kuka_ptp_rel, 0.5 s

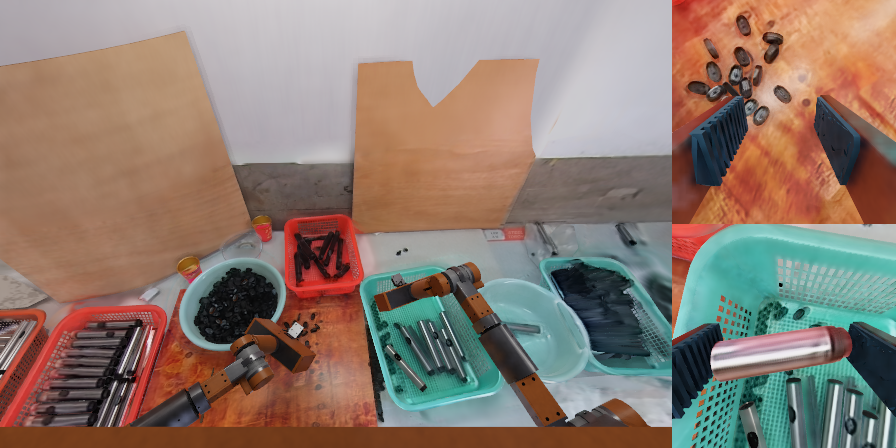R joints 123 -85 -116 -68 17 69 1, 540 -162 130, 44 16 -89, 36 -93 1, 77. L joints -90 -87 142 -89 7 60 -18, 424 109 75, 38 -27 -88, -59 -81 -1, 44. Torso joints 351. Base. Camera 58 1 946, 69 0 -73, 0 -100 -1

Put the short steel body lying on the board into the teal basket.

R: PTP_REL {A1 8.65, A2 2.17, A3 0.05, A4 26.34, A5 10.39, A6 -4.88, A7 -16.71}
R: GRIP(66.2)
L: GRIP(45.0)
